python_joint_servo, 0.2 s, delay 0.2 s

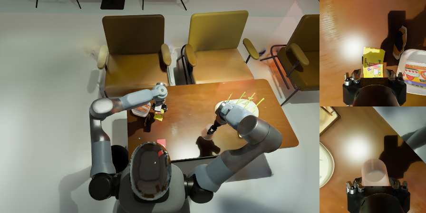R joints -83 -60 14 108 -88 17 37, 383 -389 80, 6 8 -100, -77 64 1, 76. L joints 139 80 -100 -73 6 -35 66, 548 -43 35, 12 -2 -99, 17 99 0, 69. Camera -95 -15 1231, 50 -2 -87, -1 -100 2
right.servo_j([-1.452, -1.050, 0.246, 1.880, -1.542, 0.297, 0.646])
right.gripper.move(0.076)
left.servo_j([2.423, 1.400, -1.741, -1.281, 0.099, -0.606, 1.152])
left.gripper.move(0.069)

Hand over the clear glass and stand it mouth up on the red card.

right.servo_j([-1.383, -1.075, 0.242, 1.849, -1.519, 0.326, 0.786])
right.gripper.move(0.060)
left.servo_j([2.415, 1.242, -1.783, -1.436, 0.130, -0.593, 1.044])
left.gripper.move(0.070)
